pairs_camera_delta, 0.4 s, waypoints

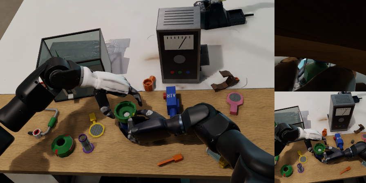R -20 84 834, -58 -24 78, -63 74 -24, 56, tips -18 66 182, -20 143 190, -26 87 129, -44 91 126, -64 96 121. L -35 53 809, 31 88 35, 91 -38 16, 74, tips 9 81 159, 8 176 161, 19 114 109, 37 109 105, 54 114 103. Camera 710, -14 -63 -76

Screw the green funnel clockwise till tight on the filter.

R: position x=+2 y=+0 z=-3 rotation rx=+0.7 ry=+0.1 rz=+0.9 grip=+6 thumb thumb_x=+0 thumb_y=+1 thumb_z=+0 index index_x=+0 index_y=-1 index_z=+0 | L: position x=-1 y=-1 z=+0 rotation rx=+0.3 ry=+0.3 rz=-0.5 grip=+5 thumb thumb_x=+0 thumb_y=+1 thumb_z=+0 index index_x=+0 index_y=-1 index_z=+0 ring ring_x=+0 ring_y=+0 ring_z=+0
